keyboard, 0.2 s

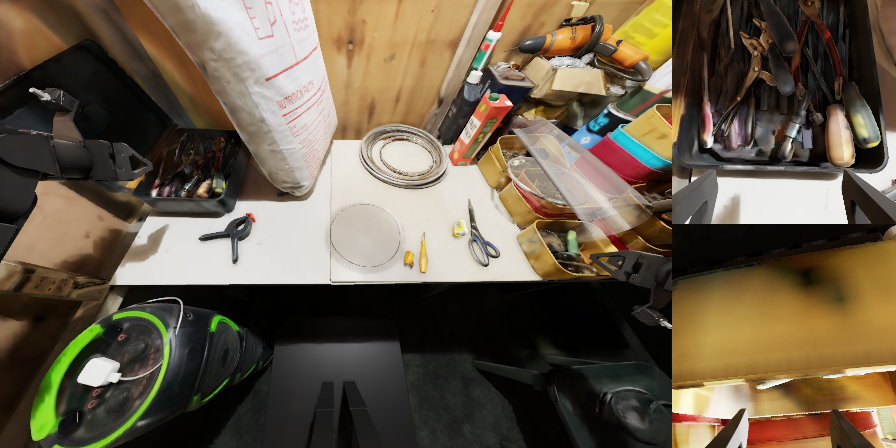R 661 424 157, 3 77 63, -98 -9 16, 43. L -439 294 314, -2 74 67, 100 0 3, 67. Base. Camera 512, 2 86 51, 100 -2 0

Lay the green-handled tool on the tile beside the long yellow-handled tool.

R> d1 f7 w7
